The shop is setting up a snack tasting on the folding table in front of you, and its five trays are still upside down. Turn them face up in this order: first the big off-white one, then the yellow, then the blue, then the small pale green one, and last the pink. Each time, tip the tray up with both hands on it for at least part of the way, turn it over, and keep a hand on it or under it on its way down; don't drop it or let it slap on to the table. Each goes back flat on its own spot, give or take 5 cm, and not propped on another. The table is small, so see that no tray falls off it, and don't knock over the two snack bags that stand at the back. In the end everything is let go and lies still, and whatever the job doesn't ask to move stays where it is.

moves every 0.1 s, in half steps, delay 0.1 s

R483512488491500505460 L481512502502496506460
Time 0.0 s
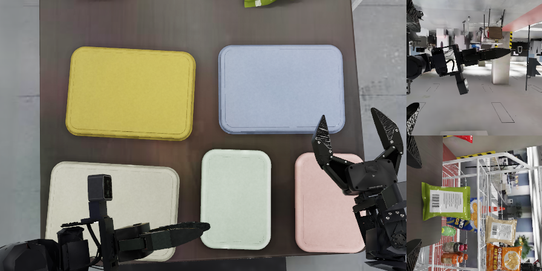C585 R567688285484520597599505515094e563648140 L509678228598488518487401502094e434654152

R466524474484500508460 L463524505503492510460
R435540452471500515460e514478463 L427548508505484519464
R416556434462502520460e517474461 L402562510507478525478e426468457
R398562425459498523460 L388572508510476528493e419462455
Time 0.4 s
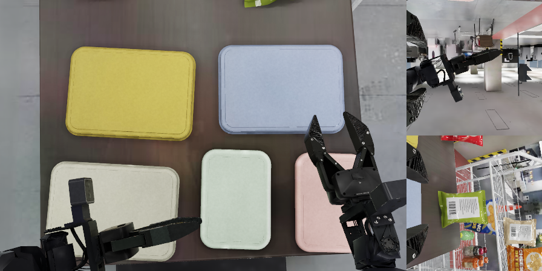C585 R559695278483534592598515512055e563646136 L499684230597495526496400497057e429652148

R397564424459498523460 L388574501508480529500
R402560427459502523467e496490485 L389574503507478528500
R401560429459502523481e503496495 L385572508507476528500
R400562427458498521492 L386574505507478528500
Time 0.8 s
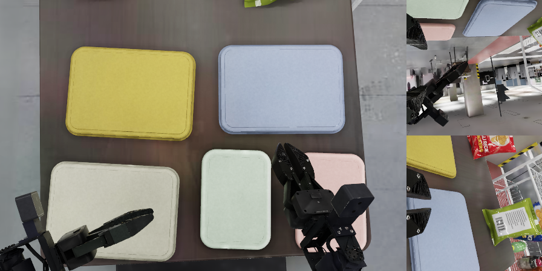C585 R539709263477557579594534504010e562643132 L476698233590512542517402491054e418645140

R400562427459500523500 L385572508508478529500
R402558433460502524500e498512517 L385572508508476529500
R404564429459500523500e505516525 L385570508509476526500
R405566428460498520500 L388570508509476526500e495496497
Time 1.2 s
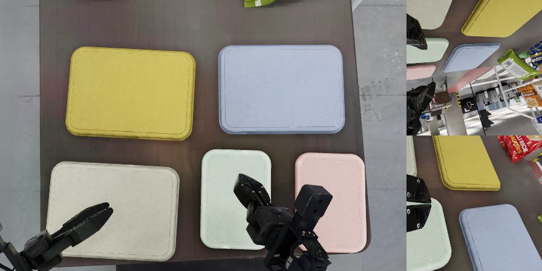C585 R519722248466573559587548490002e560644134 L453713235578525557538408489054e416642136

R404566429458498521500 L388570511509476526500
R403564432458500521500e500524541 L387572507507478528500
R409562435460502520500e504524546 L385568511509478526500
R430550446469500515500 L390564514510476525500
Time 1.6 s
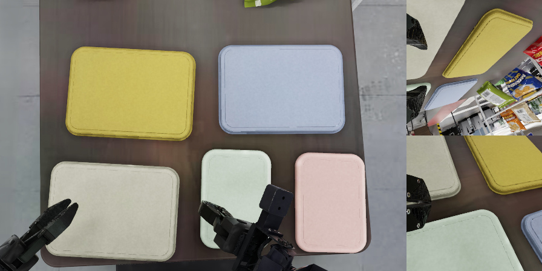C585 R499735233454581535579556474002e559648140 L430727237562535570557418491054e417643137

R450538461476498512500 L393564514510476525500
R475518485488500507500 L422548512508482519500
R493506498e527506514 L442532511504488515500
Re529502507 L471514508503494507500
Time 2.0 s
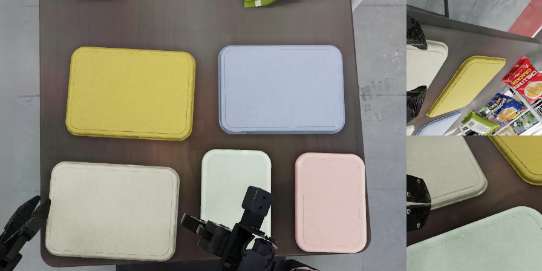C585 R491741226448582524574557466002e558651145 L411738239545539580570429495054e418647143

L491504505
hold
Le492496499
Le492496499
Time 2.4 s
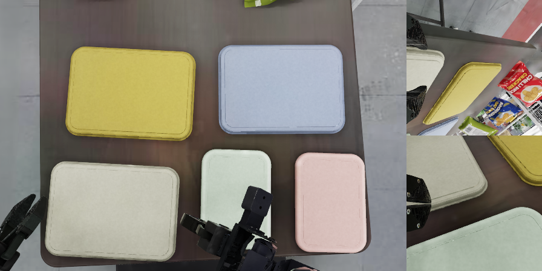C585 R491741226448582524574557466002e561651146 L409739240543539582572430496054e419647145

L500504497
L499504496
hold
hold
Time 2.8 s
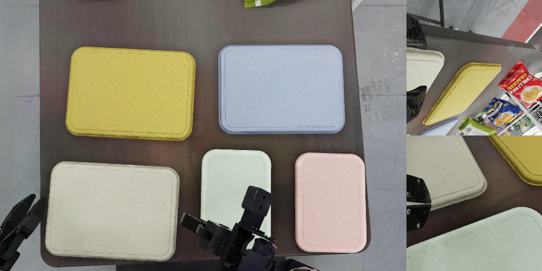C585 R491741226448582524574557466002e561651146 L409739240543539582572430496054e418647145

hold
R495518504 L496518501
R491538505 L491538505
R490540503e520510530 L495546507
R490532500e527508530 L498542510
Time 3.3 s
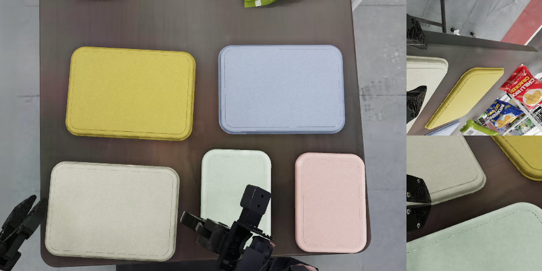C585 R490746227448582524574557466002e561652149 L408744239543539581572430496054e417649150

R489522499 L501530507
R479510499 L501516507
R466502502503500507500e509504518 L499504506
R456500502506500513500e518504522
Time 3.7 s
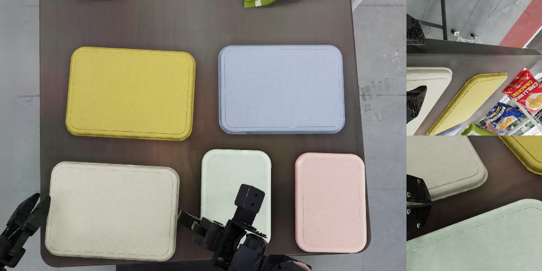C585 R487750227447581524574558466002e564653153 L407750240543539582572430496054e417651159

R459504497506496511500
R458502496505498509500
R472500500502500506500 L503488503
R483498498e519502520 L505478503
